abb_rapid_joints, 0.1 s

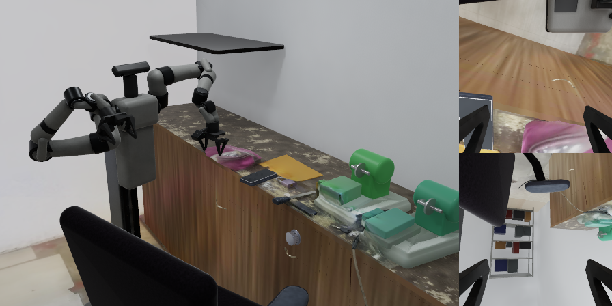R joints 45 74 125 -139 17 -68 -80, 318 -255 308, 79 -1 -61, 1 100 -1, 89. L joints -80 80 -76 -144 7 54 -69, 338 182 149, -1 0 -100, -100 0 1, 89. Torso joints 669. Base. Camera 1592 -1138 801, -62 71 -34, 75 66 0
T_ROB_R: MoveAbsJ [45.5,73.6,124.7,-138.6,16.8,-68.4,-80.4], vmax, fine, tool0;
T_ROB_R: g_MoveTo 89.0;
T_ROB_L: MoveAbsJ [-79.6,79.6,-76.3,-144.3,7.4,53.9,-69.2], vmax, fine, tool0;
T_ROB_L: g_MoveTo 89.3;
Set_torso [668.7];
Set_base [0.0,0.0,0.0];

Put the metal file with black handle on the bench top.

Set_base [9.4,3.7,-0.7];
